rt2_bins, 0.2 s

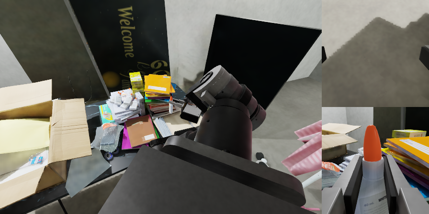R 303 -660 231, 100 -4 1, -4 -100 1, 16. L 648 408 -288, 75 -1 -66, 0 -100 2, 82. Base. Head -66 41. Camera 97 -70 741, 31 -68 -66, -91 -42 0

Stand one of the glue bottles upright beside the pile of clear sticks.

0 126 114 94 128 126 127 255 128 128 128 128 128 128 0 128 128 128 128 128
